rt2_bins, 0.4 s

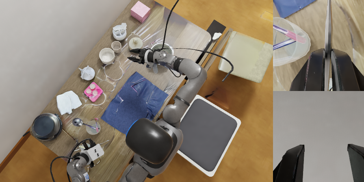R 324 -291 229, 88 25 -41, -27 96 1, 32. L 211 153 156, -1 -58 -82, -88 40 -27, 4. Camera 56 49 1202, 14 -20 -97, -82 -57 0

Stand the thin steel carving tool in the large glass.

0 128 128 128 128 128 128 154 149 113 147 91 143 165 255
